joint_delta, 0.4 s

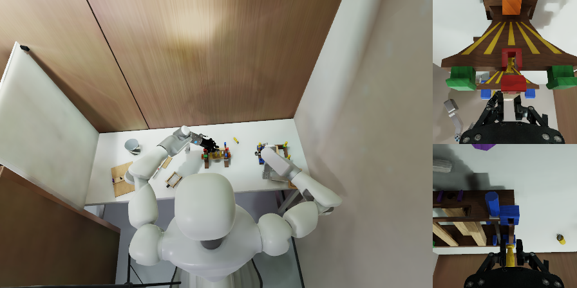R joints 64 63 -73 -98 -60 -43 52, 521 -320 76, 50 -3 -86, 5 100 0, 14. L joints -95 11 124 -49 101 -6 53, 548 -53 130, -1 -71 -71, 100 -2 0, 14. Camera -136 -29 1298, 52 -2 -85, -7 -100 -3

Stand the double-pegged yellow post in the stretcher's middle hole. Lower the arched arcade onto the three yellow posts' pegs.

R502500498501497497497499 L503501498500502499500486
